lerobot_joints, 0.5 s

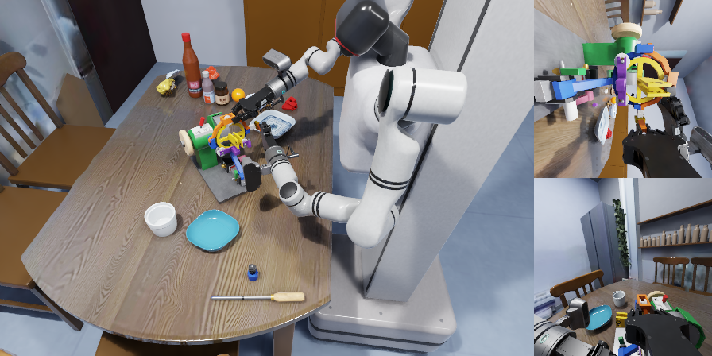R joints 2 83 -129 -112 -153 -5 198, 383 -87 224, 71 64 -30, 65 -76 -9, 24. L joints -2 -123 123 74 -122 -39 25, 301 -109 171, 39 -92 -8, 6 -6 100, 14. Camera 158 725 807, 11 -70 -71, -99 -15 -1
{"right_j1.pos": 1.9, "right_j2.pos": 82.5, "right_j3.pos": -128.9, "right_j4.pos": -112.3, "right_j5.pos": -152.6, "right_j6.pos": -5.3, "right_j7.pos": 197.6, "right_grip.pos": 37, "left_j1.pos": -2.4, "left_j2.pos": -122.7, "left_j3.pos": 122.7, "left_j4.pos": 74.2, "left_j5.pos": -121.9, "left_j6.pos": -39.2, "left_j7.pos": 25.2, "left_grip.pos": 22}

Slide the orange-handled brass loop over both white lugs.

{"right_j1.pos": 1.9, "right_j2.pos": 82.4, "right_j3.pos": -129.0, "right_j4.pos": -112.3, "right_j5.pos": -152.5, "right_j6.pos": -5.9, "right_j7.pos": 197.6, "right_grip.pos": 0, "left_j1.pos": -5.6, "left_j2.pos": -120.0, "left_j3.pos": 123.9, "left_j4.pos": 72.6, "left_j5.pos": -128.5, "left_j6.pos": -38.5, "left_j7.pos": 27.8, "left_grip.pos": 0}
